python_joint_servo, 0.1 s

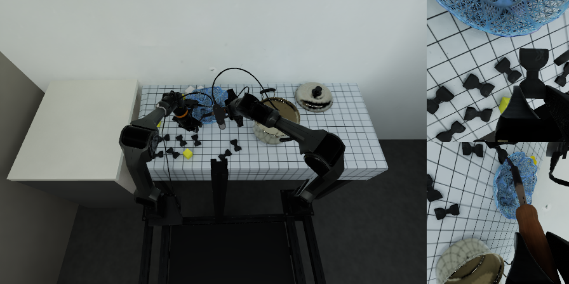R joints 47 95 -82 -21 49 -51, 330 -20 267, 54 22 -81, 76 27 59, 30. L joints -17 106 -72 -15 57 14, 331 143 115, 0 -26 -97, -40 -88 24, 33. Camera -197 43 1008, 46 1 -89, -3 -100 -2
right.servo_j([0.828, 1.664, -1.423, -0.370, 0.855, -0.893])
right.gripper.move(0.030)
left.servo_j([-0.304, 1.846, -1.259, -0.262, 0.995, 0.245])
left.gripper.move(0.033)

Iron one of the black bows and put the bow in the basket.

right.servo_j([0.832, 1.666, -1.425, -0.374, 0.851, -0.886])
right.gripper.move(0.000)
left.gripper.move(0.000)
